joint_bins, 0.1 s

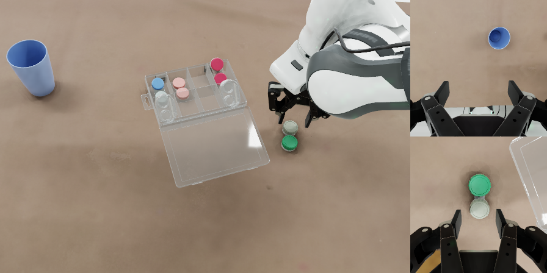R joints -49 20 72 -129 -26 133 -132, 489 -203 40, -1 0 -100, 11 99 0, 52. L joints 1 -4 -3 -93 0 87 2, 522 417 356, -4 0 -100, -2 -100 0, 87. Camera 6 -5 711, 54 -2 -84, 4 -100 5

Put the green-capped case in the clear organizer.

131 128 125 128 128 130 128 149 128 128 128 128 128 128 128 255
